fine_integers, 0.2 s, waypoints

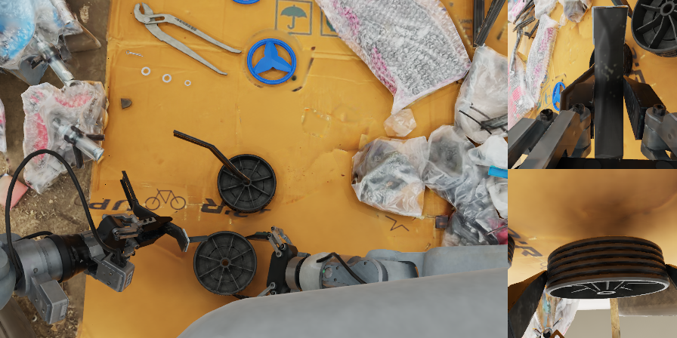R 220 50 52, 25 71 -66, -95 32 -1, 99. L 286 160 167, 27 -78 -56, -56 34 -75, 22. Camera 98 38 1170, 25 -3 -97, -12 -99 0
21994,4952,5219,-13943,19217,6152,9922,28554,15962,16671,10208,-25341,14455,2179

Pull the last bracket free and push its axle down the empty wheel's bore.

21757,4946,4301,-13936,19230,6213,8702,28551,15964,16667,10192,-25358,14453,0
